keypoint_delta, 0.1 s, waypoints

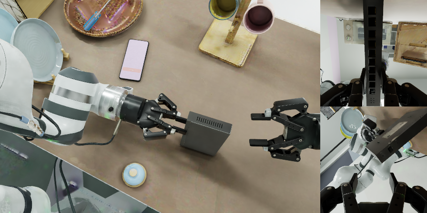R 202 544 184, -97 21 9, 10 74 -67, 61. L 60 645 229, 94 1 -33, 33 6 94, 26. Camera 760, 0 92 40, 100 0 0

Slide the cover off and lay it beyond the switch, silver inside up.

R484486482504496507500500525 L490450511491502473509498523
